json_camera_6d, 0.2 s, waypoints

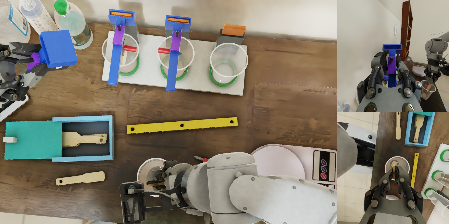R -23 145 855, -51 12 85, -12 -99 6, 4. L -201 -84 670, 88 -36 -32, 33 93 -15, 19. Camera 1007, 0 -16 -99
{"right": {"position": [-0.023, 0.145, 0.855], "rotation": [-0.852, 0.072, -0.518, -0.123, -0.990, 0.064], "gripper": 0.004}, "left": {"position": [-0.201, -0.084, 0.670], "rotation": [-0.350, -0.029, -0.936, 0.331, 0.931, -0.152], "gripper": 0.019}}

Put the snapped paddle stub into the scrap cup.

{"right": {"position": [-0.023, 0.147, 0.862], "rotation": [-0.853, 0.069, -0.518, -0.123, -0.990, 0.070], "gripper": 0.000}, "left": {"position": [-0.201, -0.085, 0.670], "rotation": [-0.350, -0.030, -0.936, 0.331, 0.931, -0.153], "gripper": 0.000}}
